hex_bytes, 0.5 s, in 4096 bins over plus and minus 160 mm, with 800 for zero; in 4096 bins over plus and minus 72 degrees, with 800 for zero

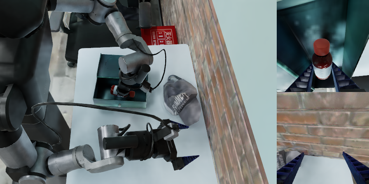R 176 828 330, 94 26 22, 22 1 -97, 103. L -89 1021 655, -25 96 10, -24 4 -97, 46. Camera 1057, 0 84 54, 100 0 0

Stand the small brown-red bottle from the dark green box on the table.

7517F76538006278DD19C816AE341E7B09DF8A6FFF
